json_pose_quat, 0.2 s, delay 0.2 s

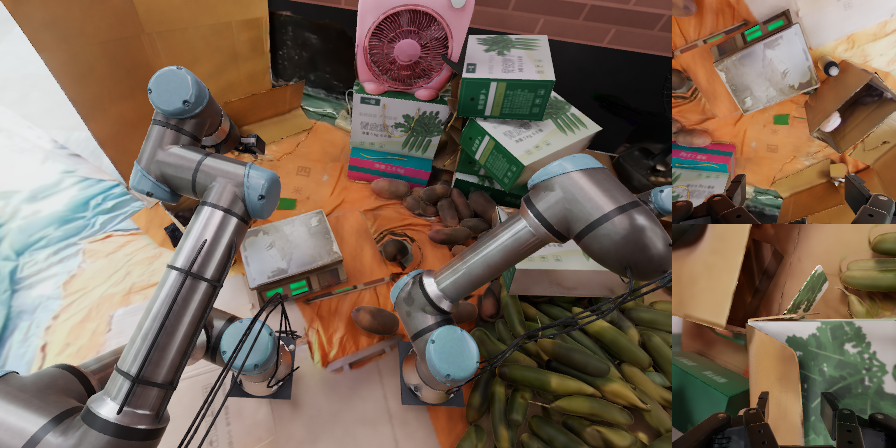R 483 -804 238, 38 -9 -92, -93 -1 -38, 50. L 378 282 607, 47 0 -88, 2 100 0, 88. Camera -195 43 1211, 54 0 -84, 4 -100 2
{"right": {"position": [0.483, -0.804, 0.238], "rotation": [0.106, -0.689, 0.697, -0.167], "gripper": 0.050}, "left": {"position": [0.378, 0.282, 0.607], "rotation": [0.241, 0.008, 0.971, 0.000], "gripper": 0.088}}

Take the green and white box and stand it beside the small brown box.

{"right": {"position": [0.493, -0.805, 0.239], "rotation": [0.106, -0.689, 0.698, -0.165]}}
